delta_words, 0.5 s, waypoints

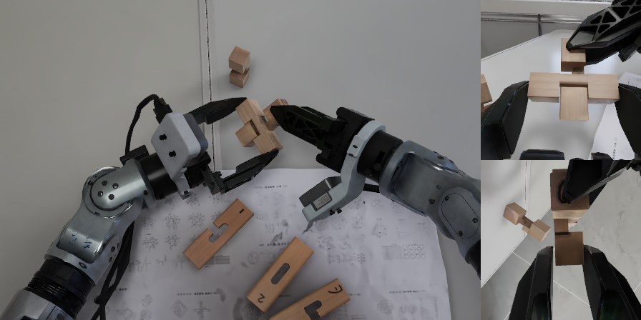R 49 607 253, -77 32 55, -52 -82 -25, 19. L 16 629 239, 89 2 46, 46 -1 -89, 65. Camera 708, 0 95 31, 100 0 0

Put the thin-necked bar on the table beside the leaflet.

R left 4 down 1 away 2 tipaway 2 tipright 4 close 19 L left 44 up 5 near 14 tipnear 3 ccw 2 tipleft 4 close 41
